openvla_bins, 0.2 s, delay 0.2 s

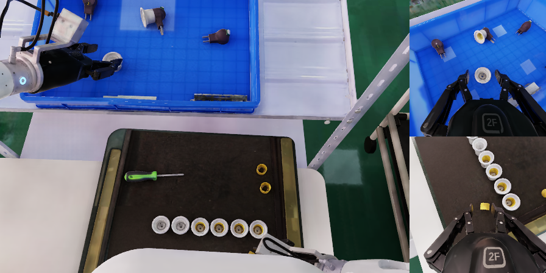R 123 312 907, -51 18 84, 45 -78 44, 44. L -228 -192 839, 37 -35 86, 85 50 -16, 65. Camera 1033, 0 -43 -90

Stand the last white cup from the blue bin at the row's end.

130 130 129 141 112 137 120 128 128 128 128 128 128 176
